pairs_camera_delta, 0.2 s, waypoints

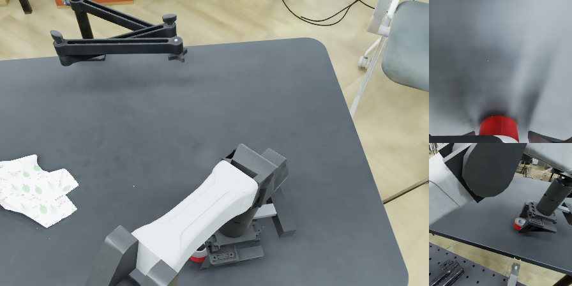R -28 196 820, -18 59 78, 25 80 -55, 71. Camera 804, 0 -57 -82

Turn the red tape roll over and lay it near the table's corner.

position x=-2 y=+3 z=+2 rotation rx=-0.1 ry=-0.2 rz=+0.1 grip=+2
